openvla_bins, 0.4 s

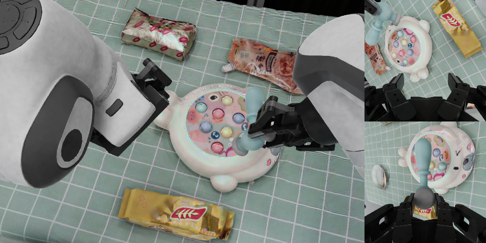R 132 21 717, -52 23 82, 81 44 39, 30. L -59 -8 705, 29 25 92, -70 72 3, 73. Camera 842, 0 -43 -90

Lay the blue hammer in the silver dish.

107 127 125 142 95 121 1 136 103 126 140 152 149 220
